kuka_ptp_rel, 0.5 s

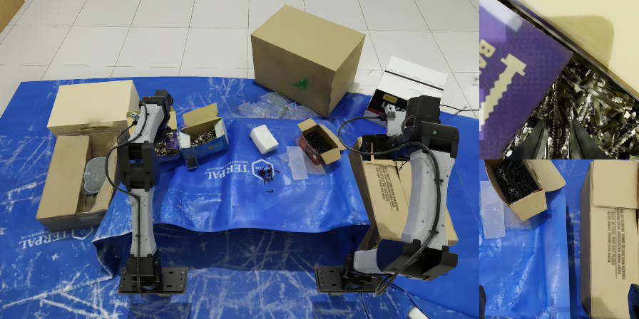R joints -14 78 99 -83 -6 -11, 282 -360 304, 48 0 -88, -2 -100 -1, 98. L joints 0 141 129 -74 -24 -55, 493 374 60, 6 40 -91, 83 -53 -18, 17. Camera -185 32 988, 54 0 -84, 0 -100 -1

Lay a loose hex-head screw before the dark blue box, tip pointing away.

L: PTP_REL {A1 -0.04, A2 2.26, A3 1.28, A4 -0.78, A5 -0.06, A6 -0.03}
L: GRIP(16.0)
